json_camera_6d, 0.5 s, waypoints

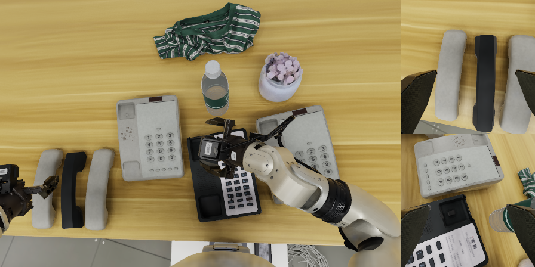R 12 19 565, -60 -15 78, 16 -98 -7, 79. L -366 106 600, -2 -30 95, 99 -12 -2, 79. Camera 700, -11 -26 -96
{"right": {"position": [0.012, 0.019, 0.565], "rotation": [-0.781, -0.085, -0.619, 0.162, -0.984, -0.070], "gripper": 0.079}, "left": {"position": [-0.366, 0.106, 0.600], "rotation": [-0.118, -0.946, -0.302, 0.993, -0.119, -0.016], "gripper": 0.079}}

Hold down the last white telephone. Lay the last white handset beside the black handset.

{"right": {"position": [0.012, 0.019, 0.565], "rotation": [-0.782, -0.086, -0.618, 0.163, -0.984, -0.069], "gripper": 0.080}, "left": {"position": [-0.366, 0.104, 0.599], "rotation": [-0.117, -0.944, -0.308, 0.993, -0.119, -0.015], "gripper": 0.080}}
